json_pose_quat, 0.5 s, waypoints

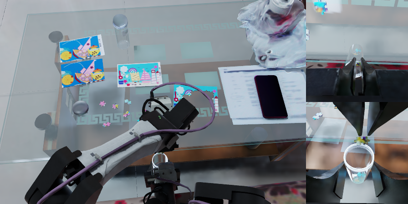R 249 16 -38, 99 4 -13, 4 -100 2, 51. L 294 10 17, 41 2 -91, 5 -100 0, 10. Camera 12 49 794, 49 -3 -87, -7 -100 -1
{"right": {"position": [0.249, 0.016, -0.038], "rotation": [0.005, -0.750, -0.022, -0.661], "gripper": 0.051}, "left": {"position": [0.294, 0.010, 0.017], "rotation": [0.003, -0.977, -0.025, -0.211], "gripper": 0.010}}

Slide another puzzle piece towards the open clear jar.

{"right": {"gripper": 0.039}, "left": {"position": [0.263, 0.019, 0.030], "rotation": [0.010, -0.986, -0.020, -0.168]}}
